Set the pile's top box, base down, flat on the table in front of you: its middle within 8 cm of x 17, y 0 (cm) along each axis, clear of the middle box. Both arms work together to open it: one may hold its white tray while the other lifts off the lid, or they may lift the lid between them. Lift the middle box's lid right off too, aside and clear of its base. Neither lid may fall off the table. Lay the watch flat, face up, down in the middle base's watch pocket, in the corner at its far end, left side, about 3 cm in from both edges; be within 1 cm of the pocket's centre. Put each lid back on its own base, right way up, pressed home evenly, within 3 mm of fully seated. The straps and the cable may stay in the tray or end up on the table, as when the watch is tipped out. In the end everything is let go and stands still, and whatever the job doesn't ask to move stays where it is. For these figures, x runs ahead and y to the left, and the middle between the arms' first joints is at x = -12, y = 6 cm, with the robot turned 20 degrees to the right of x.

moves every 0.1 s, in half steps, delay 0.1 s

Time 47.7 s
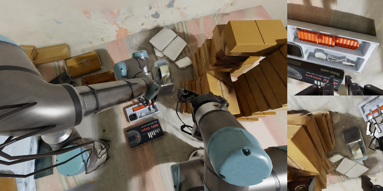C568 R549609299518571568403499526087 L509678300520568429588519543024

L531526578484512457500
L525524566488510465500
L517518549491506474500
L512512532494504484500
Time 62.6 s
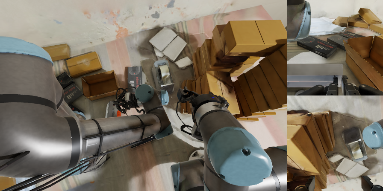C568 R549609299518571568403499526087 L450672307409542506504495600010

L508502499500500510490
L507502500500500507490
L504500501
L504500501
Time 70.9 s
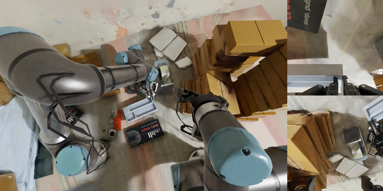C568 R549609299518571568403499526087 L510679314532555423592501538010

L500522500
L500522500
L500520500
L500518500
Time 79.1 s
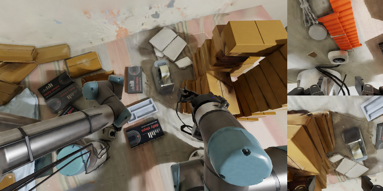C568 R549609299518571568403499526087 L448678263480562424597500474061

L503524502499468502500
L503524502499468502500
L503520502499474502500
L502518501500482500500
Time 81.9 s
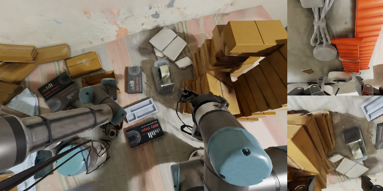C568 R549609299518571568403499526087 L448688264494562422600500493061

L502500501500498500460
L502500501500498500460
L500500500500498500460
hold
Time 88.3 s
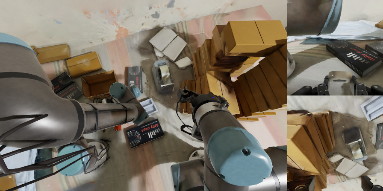C568 R549609299518571568403499526087 L417683289414535463460500592042

L497510498
L497510498
L497508498
L498508499
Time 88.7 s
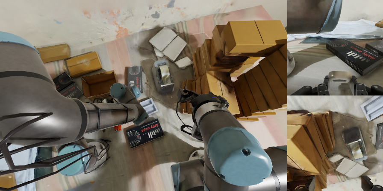C568 R549609299518571568403499526087 L417684289414535463460500592042

L498508499
L498508499
L498508499
L498508499
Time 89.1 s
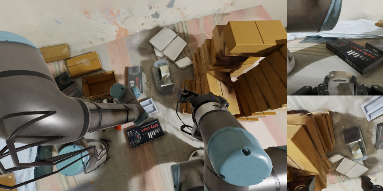C568 R549609299518571568403499526087 L417685289414535463460500592042

L497508498
L497506498
L497504498
hold
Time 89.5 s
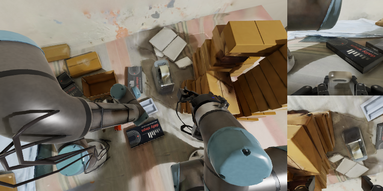C568 R549609299518571568403499526087 L417686289414535463460500592042

hold
hold
L498500499499500502524
L500500500499500502524
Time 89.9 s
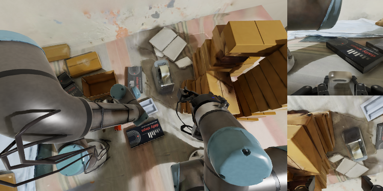C568 R549609299518571568403499526087 L417686289414535463460500592042

L500500500500500500524
L500500500500500500524
L502500501500500500518
hold
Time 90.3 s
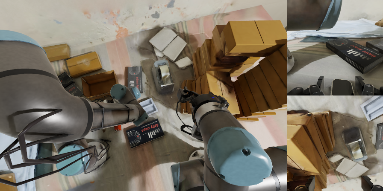C568 R549609299518571568403499526087 L417686289414534462460500592064

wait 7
L500486500
L498472499
L500434500
L500402500
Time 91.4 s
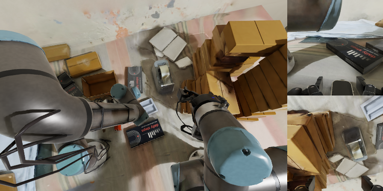C568 R549609299518571568403499526087 L417685289414534462460500592065

L500366500500500500522
L500342500500500500522
L498372499500500500522
L498408499500500500521
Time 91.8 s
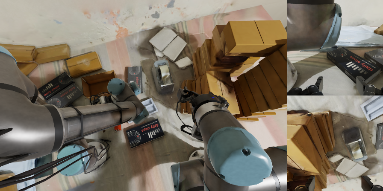C568 R549609299518571568403499526087 L417671289414534462460500592073

L498446499500500500507
L498472499
L498488499
L498494499
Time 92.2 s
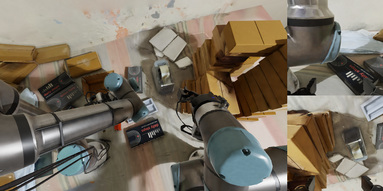C568 R549609299518571568403499526087 L417662289414534462460500592087

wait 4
L504504501504498498500
L514512500511492495500
L532526500523480492500
L553542500539466486500
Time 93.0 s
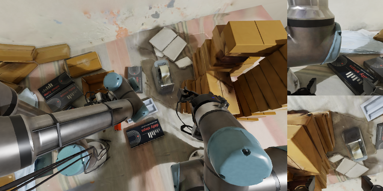C568 R549609299518571568403499526087 L417662289414535462459499591087

L580556504553450481500
L606566513562436477500
L630570523570422473500
L653566536574408471500
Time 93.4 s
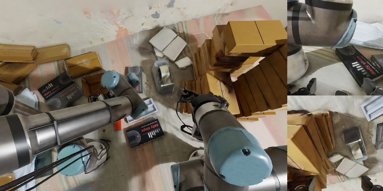C568 R549609299518571568403499526087 L426668289425549456443485581087

L670558553575398469500
L686544569572390467500
L692526585566386465500
L693506598557386464500
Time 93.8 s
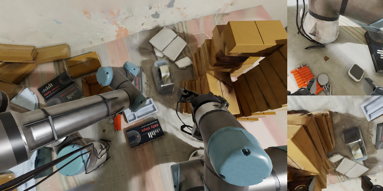C568 R549609299518571568403499526087 L445676294452572450414474545087

L685486605548388465500
L673470605540396464500
L655456603530404467500
L630450593522418469500
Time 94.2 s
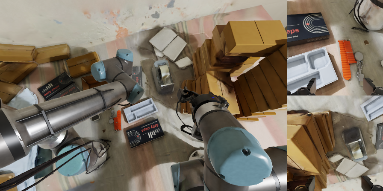C568 R549609299518571568403499526087 L467675306487587453401483496087

L603452579517434473500
L575460560509452480500
L549472539506470487500
L528484522503482492500
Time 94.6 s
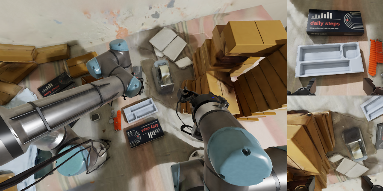C568 R549609299518571568403499526087 L481670316510591460406496466087

L515492513502490497500
L507496507
L504498505
hold
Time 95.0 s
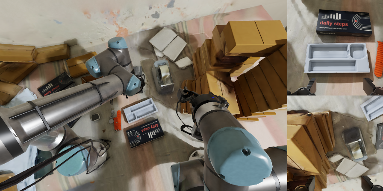C568 R549609299518571568403499526087 L483669318515591461408498461087

hold
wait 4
R492510501498496499500
R464536502493490503500
R425576496485478504500
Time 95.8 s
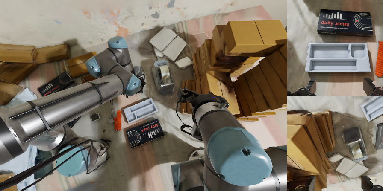C568 R549610299518571568403500525087 L483669318515591462408499461087

R376626482477466506500
R334672458467456506500
R359648458472464505500
R343676425466458503500
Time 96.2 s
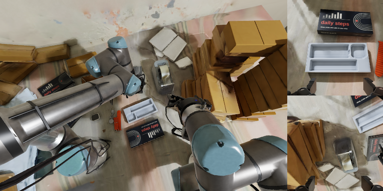C568 R536622297508577564401499513087 L483669318515591462408499461087

R336698386463452501500
R371662398470462498500
R370682361466456496500
R385692330464454492500
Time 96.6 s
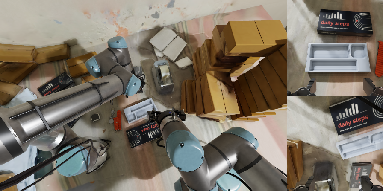C568 R518643287497585553400499496087 L483669318515591462408499461087

R414652357471464492500
R429658336471462489500
R451650332472464488500
R468638336475466487500
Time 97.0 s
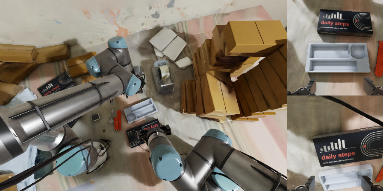C568 R506663269492591540402500479087 L483669318515591462408499461087

R483612364481472489500
R493576405487482491500
R498544443493488495500
R500522468497494498500
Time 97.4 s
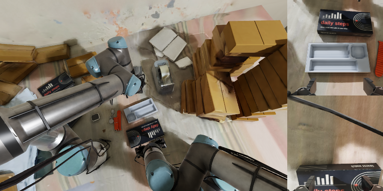C568 R503677253492595531405503468087 L483669318515591462408499461087

R501512484
R501506491
R501504496
hold
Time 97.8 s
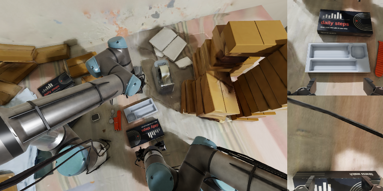C568 R503679250492595530406503466087 L483669318515591462408499461087

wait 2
L510508478501502498500
L532526422504504498500
L551548353507506497500
L557566291509510497500
L546574266509510497500
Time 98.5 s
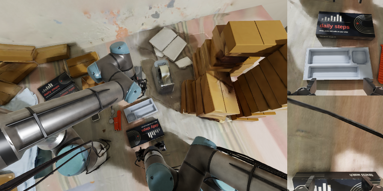C568 R503679250492595530406503466087 L487671310515592463408499462087

L527564292508508496500
L513546351505506496500
L502528409
L500514451
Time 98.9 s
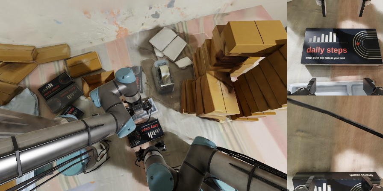C568 R503679250492595530406503466087 L491679286515593465406502465087

L499506477
L500502490
L501500496
hold
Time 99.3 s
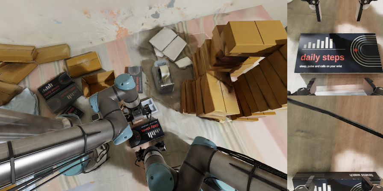C568 R503679250492595530406503466087 L491681282515593466406502466087

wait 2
R500510500 L501510498
R500518500 L501520498
R500526500498502499500 L501528498
R500530500 L501532498497502500500
R500530500 L501532498
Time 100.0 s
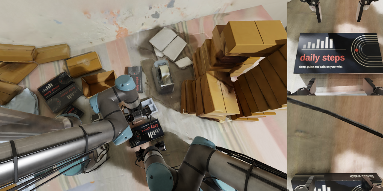C568 R503681250492595530406503466087 L491682281515593466406503466087

R500528500 L501532498
R500526500 L500530500
R500524500 L500526500
R502522501 L500522500
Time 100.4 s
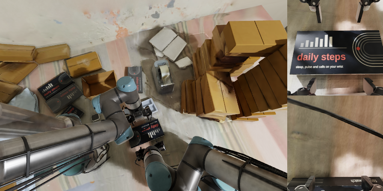C568 R503685250493595530406503466087 L492686281515592465406502467087

R500520503 L500520500
R500518503 L501518498
R500516503 L500518497
R500516503 L501516496
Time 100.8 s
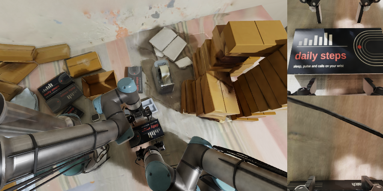C568 R503687250493595529406503467087 L492688281515592465406502467087

R500514503 L501516496
R500514503 L500514497
R500512503 L501512498
R499510502 L501510498
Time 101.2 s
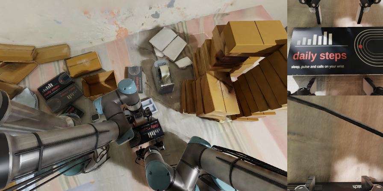C568 R503689250493595529406503467087 L492690280515592465406502467087

R499508502 L501508498
R499506504 L501506496
R499506504 L501506496
R498506506 L502506494
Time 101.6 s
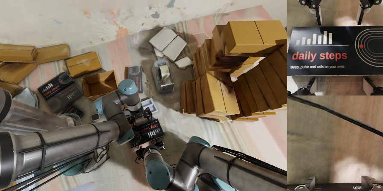C568 R503690250493595529406503467087 L492691280515592465406502467087

R498506506 L502506494
R498504506 L502506494
R498504506 L502504494
R498502506 L502502494
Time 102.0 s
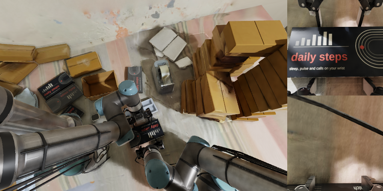C568 R502690251493595529406503467087 L492691279515592465406502467087

R497502508 L502502494
R497500508 L500502493
R497500508 L502500494
R497498508 L501500496
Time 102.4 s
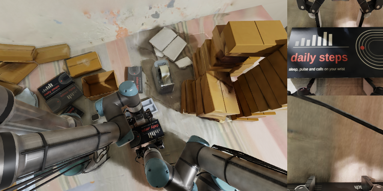C568 R502691252493595529406503467087 L493692278515592465406502467087

R497498505
R497498505
R497498505
R497498505
R497496505
R497496505
R497496505
R497486505 L500490497
R497476505 L500480497
R495452518500500503500 L499456509
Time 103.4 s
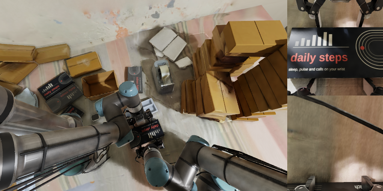C568 R502691252493596529406503466087 L493691278515592465406502467087

R494430530 L498434520
R493436541501498506500 L494440533499498502500
R492448550 L494452540
R491464552 L492468543499498504500
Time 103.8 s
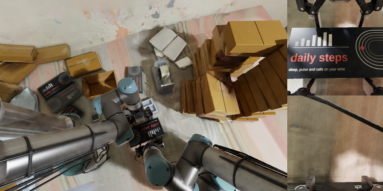C568 R502685254492596528406502466087 L492686280515593465406502466087

R491476555 L492480546
R490484556502498504500 L491486548
R490488556 L491490548499498504500
R491490555501498506500 L492494546
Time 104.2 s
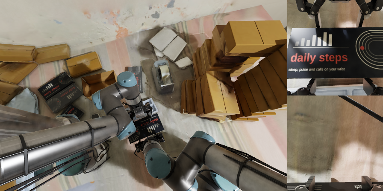C568 R501682259491596528406501465087 L491682286514593465406501466087

R491492555501498506500 L492496546
R491492555503498507500 L492498546499498504500
R490494556504498505500 L491498548
R490494556504498505500 L491500548
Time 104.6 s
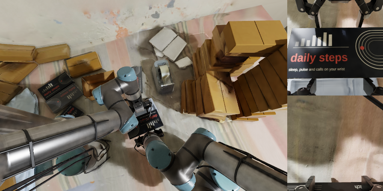C568 R501682265489595528407499464087 L490682292513593465406499465087

R489496558 L491500548499498504500
R490496556 L491500548
R490496556502498504500 L491500548
R490496549 L491500540499498504500
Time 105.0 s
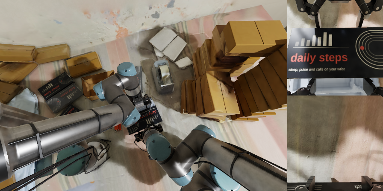C568 R500682271487595528407498464087 L489682297511593466407498464087

R491496548501498506500 L493502539
R491496545 L494502537
R492498543 L495502535
R492498543 L494502533500498503500
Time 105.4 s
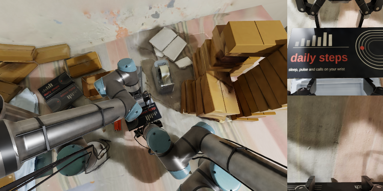C568 R499682276486595528407497463087 L489682302510593466407497463087

R491498540502500504500 L496502531
R494498537 L495502528
R493496534 L496502527
R494496533502500504500 L496502524
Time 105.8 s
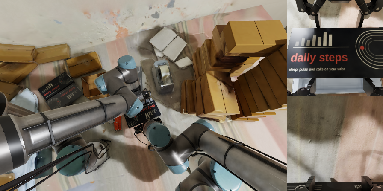C568 R499683280485595528407496463087 L488682306510594466407496463087

R494496530 L495502521499498502500
R495496528 L496502519
R495496525 L496502517
R494496523503500502500 L498502513
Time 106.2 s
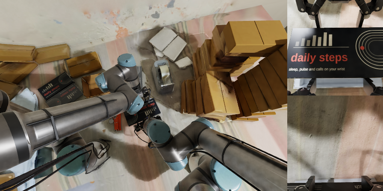C568 R498683283484595528407495462087 L487682309510594466408496462087

R495496521 L498502510
R496496519 L498502510
R496496519 L498502510
R496496519 L498502510
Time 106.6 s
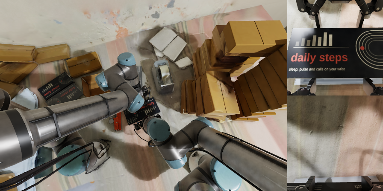C568 R498683284484595528408495462087 L487682310509594466408496462087

R495496518 L499504509
R496496517503498502500 L499504509499500502500
R496496517 L497504508
R496496517 L497504508
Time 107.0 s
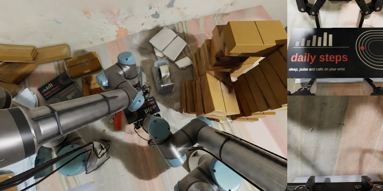C568 R498683285483595528408495462087 L487683312509594466408496462087

R496498517 L498502506
R497498515 L498502506
R497498515 L498502506
R497496515 L500502507
